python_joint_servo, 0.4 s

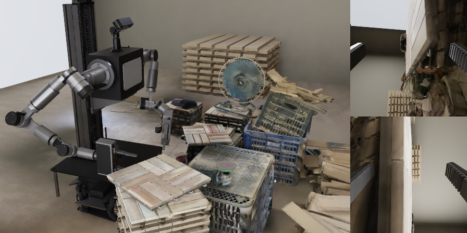R joints 45 -67 -72 -110 3 -19 -62, 314 -463 209, 100 1 -3, 3 -2 100, 70. L joints -94 -116 147 -80 -31 25 125, 371 -257 240, 28 -96 -9, -12 6 -99, 79. Camera 943 -1676 918, -32 88 -34, 94 34 0
right.servo_j([0.791, -1.164, -1.248, -1.914, 0.061, -0.337, -1.090])
right.gripper.move(0.070)
left.servo_j([-1.643, -2.027, 2.563, -1.396, -0.535, 0.435, 2.173])
left.gripper.move(0.079)

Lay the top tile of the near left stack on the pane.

right.servo_j([0.734, -1.184, -1.234, -1.919, 0.065, -0.381, -1.092])
left.gripper.move(0.080)
